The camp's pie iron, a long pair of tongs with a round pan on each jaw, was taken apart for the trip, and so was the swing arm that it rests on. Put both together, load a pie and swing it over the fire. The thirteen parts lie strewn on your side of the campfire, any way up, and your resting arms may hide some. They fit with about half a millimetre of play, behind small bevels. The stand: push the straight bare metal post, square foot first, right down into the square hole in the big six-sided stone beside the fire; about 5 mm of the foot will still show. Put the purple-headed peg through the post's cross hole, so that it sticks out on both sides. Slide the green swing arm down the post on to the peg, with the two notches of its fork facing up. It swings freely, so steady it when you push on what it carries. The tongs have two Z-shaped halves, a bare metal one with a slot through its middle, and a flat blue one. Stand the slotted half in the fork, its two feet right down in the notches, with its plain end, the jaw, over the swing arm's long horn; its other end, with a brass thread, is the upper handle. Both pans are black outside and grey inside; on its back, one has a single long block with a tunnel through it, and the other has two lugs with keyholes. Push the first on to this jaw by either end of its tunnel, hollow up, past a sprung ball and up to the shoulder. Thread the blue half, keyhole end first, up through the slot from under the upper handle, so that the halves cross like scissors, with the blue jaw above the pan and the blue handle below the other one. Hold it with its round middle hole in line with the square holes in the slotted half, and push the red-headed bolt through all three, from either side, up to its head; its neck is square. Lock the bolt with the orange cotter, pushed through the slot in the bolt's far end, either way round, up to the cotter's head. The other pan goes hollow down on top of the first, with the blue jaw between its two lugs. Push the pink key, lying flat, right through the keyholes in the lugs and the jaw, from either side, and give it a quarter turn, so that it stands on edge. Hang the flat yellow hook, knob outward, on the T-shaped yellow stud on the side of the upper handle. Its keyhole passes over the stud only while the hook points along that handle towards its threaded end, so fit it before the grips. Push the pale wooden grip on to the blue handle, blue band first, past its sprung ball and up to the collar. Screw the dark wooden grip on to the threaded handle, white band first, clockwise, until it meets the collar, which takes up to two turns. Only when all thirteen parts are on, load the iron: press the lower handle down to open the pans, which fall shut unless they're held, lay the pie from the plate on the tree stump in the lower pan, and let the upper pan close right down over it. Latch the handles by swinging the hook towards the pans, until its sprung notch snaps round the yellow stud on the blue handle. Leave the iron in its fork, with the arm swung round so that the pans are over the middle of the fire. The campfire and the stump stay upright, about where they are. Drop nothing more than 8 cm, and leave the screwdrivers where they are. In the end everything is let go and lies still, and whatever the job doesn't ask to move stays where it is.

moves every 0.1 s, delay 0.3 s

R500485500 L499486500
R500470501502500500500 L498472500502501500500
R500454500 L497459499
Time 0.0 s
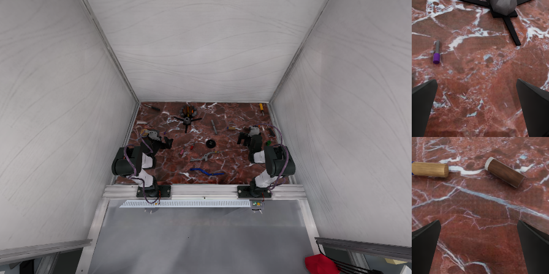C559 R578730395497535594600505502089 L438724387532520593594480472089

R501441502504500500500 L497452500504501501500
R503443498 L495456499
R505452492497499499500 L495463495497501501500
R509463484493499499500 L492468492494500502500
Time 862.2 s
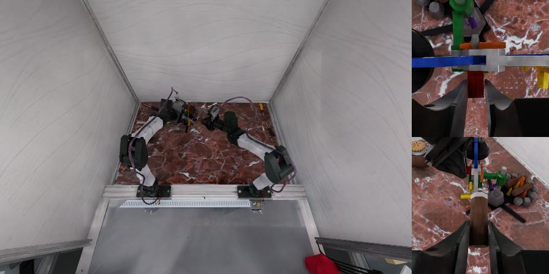C559 R500681393418514555554490584020 L462705411537569562585502447016

R500556499485502489490
R500554498485501490490
R502545497487501491490
R503531496491500494490
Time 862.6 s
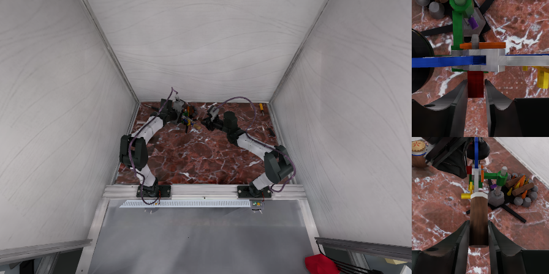C559 R499683394418516555554490584020 L462705411537569562585502447016

R503517495495500496490
R502508496497500498490
R501505497
R501503498
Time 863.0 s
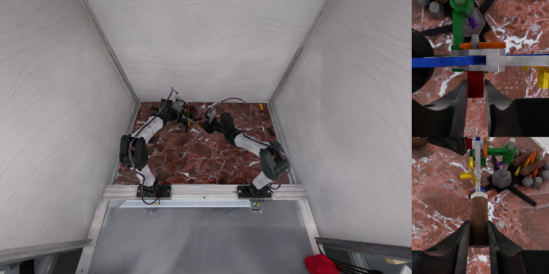C559 R499694394420527554554495584020 L462705411537569562585502447016

R500501499
R500500499
hold
R498500501501499501490
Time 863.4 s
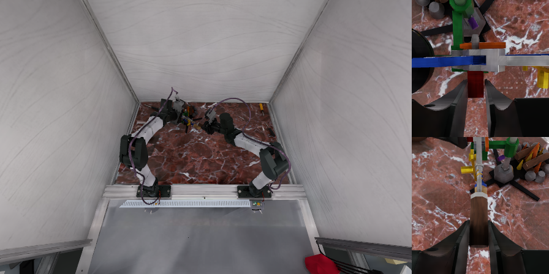C559 R500695393421529553555496584020 L462705411537569562585502447016

R497500503501498501490
R495501504501498501490
R493500506
R491498507502498502490
R489494508503498502490
R490489507504498503490
R491485507505498503490
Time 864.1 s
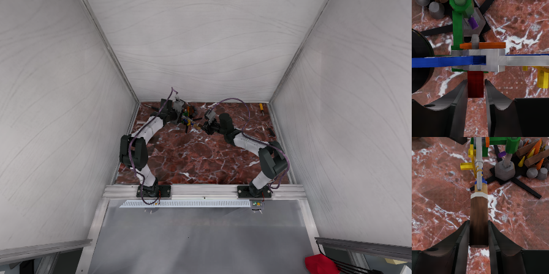C559 R499698393421531553554497584020 L462705411537569562585502447016

R493483506505499504490
R493483506505499503490
R493484506505499503490
R494484506505499503490
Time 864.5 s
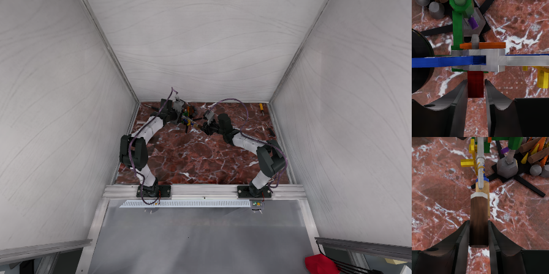C559 R499700394421533552554497584020 L462705411537569562585502447016

R495486506504499503490
R496488505504499503490
R496488505504499503490
R497487504504499503490
R497488503504499503490
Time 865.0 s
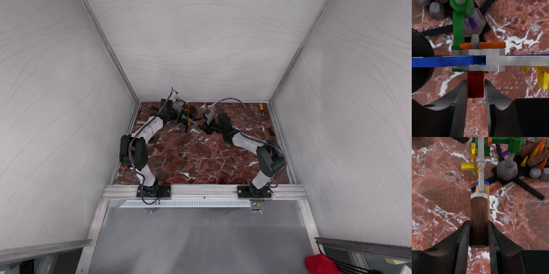C559 R498699394421532552554497584020 L462705412537569562585502447016

R498488503504499503490
R498488503504499503490
R498488503504499503490
R498488503503499503490
R498489503503500502490
R498489503503500502490
R499490503503500502490
R499491502503500502490
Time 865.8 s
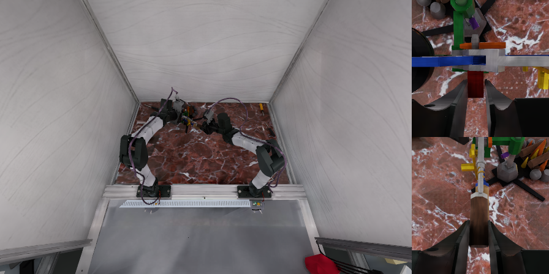C559 R497699394420531552553497585020 L462705412537569563585502447016

R499492502502500502490
R499493501
R499493502
R499493501
R499494501 L501502499
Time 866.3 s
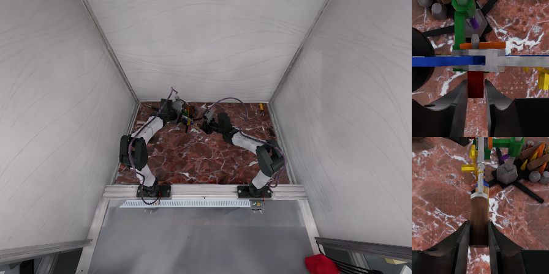C559 R497698395420531552553496585020 L462705412537568563585503448016

R499494501 L501502499
R502501498 L500502499
R505506496501501501490 L500502499
R506509495 L500502499
R509508493 L501502498
R511506491 L501502498
R511506490 L500502499
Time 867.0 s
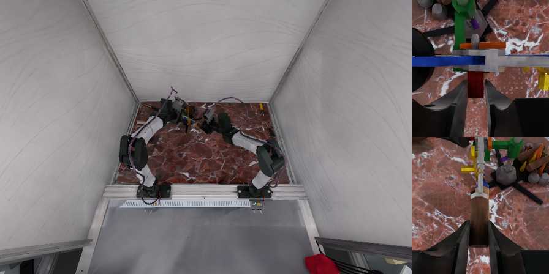C559 R497698395420529552553496585020 L462704412537568563585502448016

R513503487 L500502499
R516500485 L500502499
R516499485 L500502499
R514500486498501498490 L501502499
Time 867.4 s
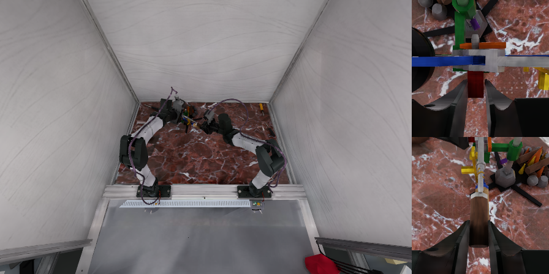C559 R497698395419527552553495585020 L462704412537568563585502448016

R514523487492501493490 L501501499
R514552489484503488490
R514567490480503485490
R515568491479504485490
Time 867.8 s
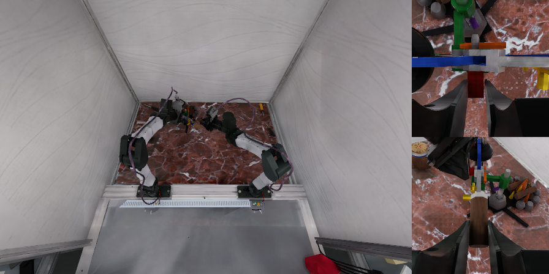C559 R498681394416511553552488585020 L462705412537569563585502448016

R515568491479504485490
R515568491479504485490
R515567491480504485490
R514566491480503486490
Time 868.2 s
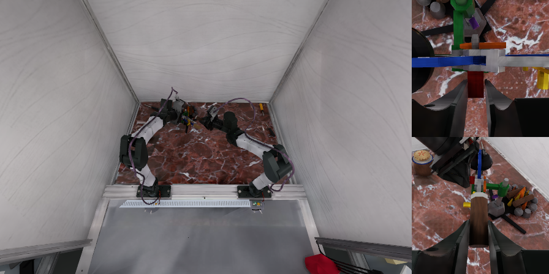C559 R497679393415508553551487585020 L462705412537569562585502447016

R512560491481503487490
R510546492485502489490
R507530492489501492490
R505518492492500495490
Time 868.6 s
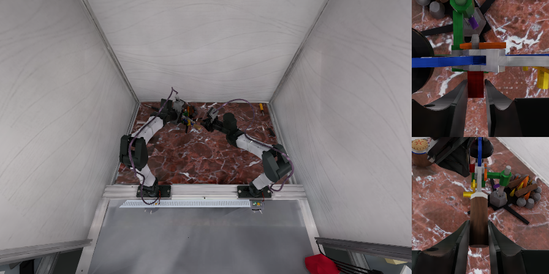C559 R499686393417515553552490585020 L462705411537569562585502447016

R503512493494500496490
R502508495496500498490
R501504496
R500500497
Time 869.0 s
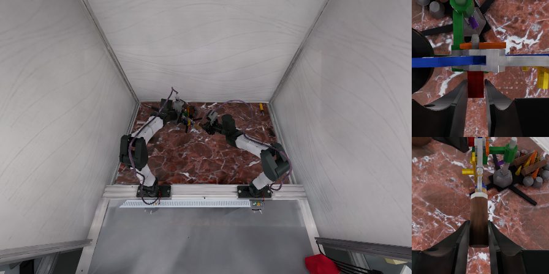C559 R501695392419525553553494584020 L462705411537569562585502447016

R499497498
R498495499
R499494500
R499494500
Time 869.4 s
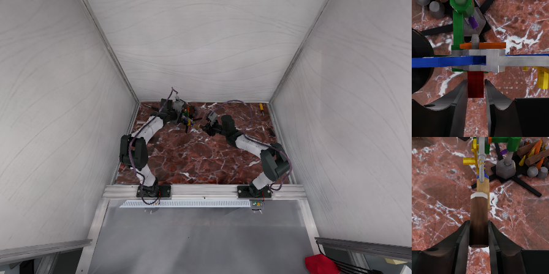C559 R502697391420529552554496584020 L462705411537569562585502447016

R499494501
R499495500
R499495501
R499495501
R499495501
R499495501
R499495501
R499496501
R500497501
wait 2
